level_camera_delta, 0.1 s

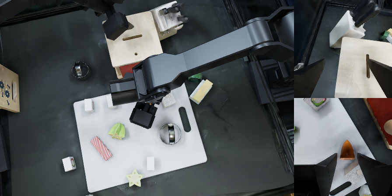R 10 665 163, -6 100 8, 36 -5 93, 41. L -63 559 381, 57 80 17, 35 -6 -93, 86. Camera 704, 0 97 24, 100 0 0

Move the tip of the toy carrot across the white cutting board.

R500505501500499500501 L500500500
